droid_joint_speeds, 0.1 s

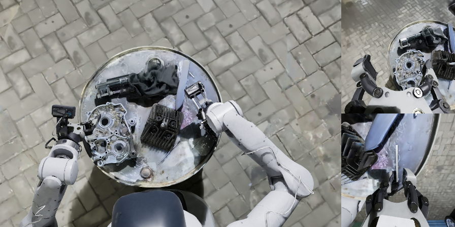R joints -26 -39 37 -106 -25 19 87, 460 -211 67, 30 15 -94, 46 -89 1, 24. L joints 69 -55 -86 -136 56 22 -80, 458 235 189, 81 -15 -57, -16 -99 2, 121. Camera 231 -64 1331, 17 -1 -98, -8 -100 0

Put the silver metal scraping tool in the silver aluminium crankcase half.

[0.32, 0.15, -0.71, 0.07, 0.38, 0.15, -0.49, 0.80, 0.00, 0.00, 0.00, 0.00, 0.00, 0.00, 0.00, 0.00]
